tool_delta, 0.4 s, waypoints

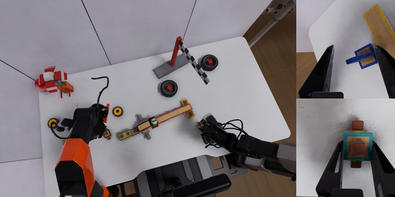R 266 801 83, -24 88 42, 86 -1 51, 31. L -319 707 4, -70 64 -30, 17 57 81, 54. Camera 823, 0 96 28, 100 0 0

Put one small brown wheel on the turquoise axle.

R532484461512499488469 L522496513496490530503
